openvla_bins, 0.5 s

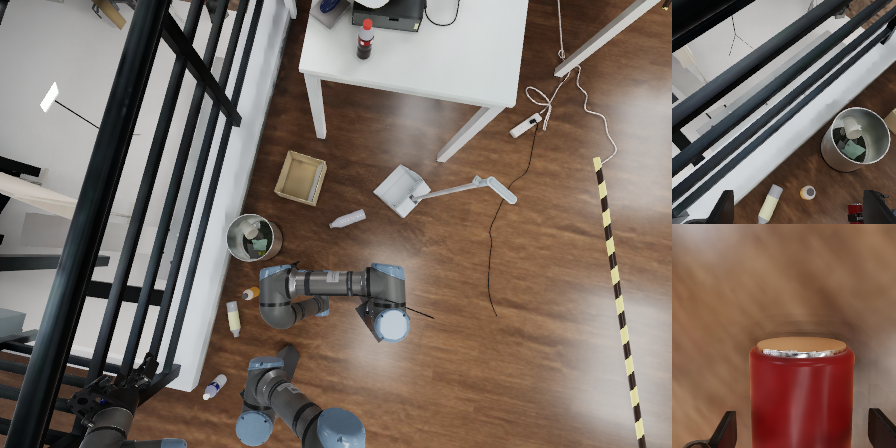R -226 335 1775, -20 26 94, 76 -57 32, 87. L -531 372 828, -28 -31 91, 81 -58 5, 88. Camera 1837, 0 -10 -99

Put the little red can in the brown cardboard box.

127 129 132 128 128 128 254 128 128 128 128 128 128 255
